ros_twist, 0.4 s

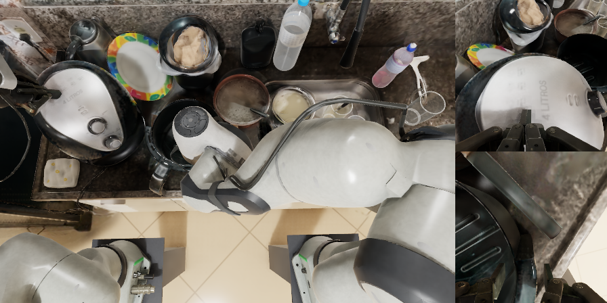R 292 49 107, 0 0 -100, -87 -49 0, 51. L 427 408 322, 34 -47 -81, -81 -59 0, 1. Camera 71 -21 974, 29 -1 -96, -2 -100 0

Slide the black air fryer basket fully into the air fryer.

right_twist: {linear: {x: -0.005, y: 0.013, z: 0.124}, angular: {x: -0.03, y: -0.02, z: 0.05}}
right_gripper: {position: 0.074}
left_twist: {linear: {x: 0.000, y: 0.000, z: 0.000}, angular: {x: 0.00, y: 0.00, z: 0.00}}
left_gripper: {position: 0.000}
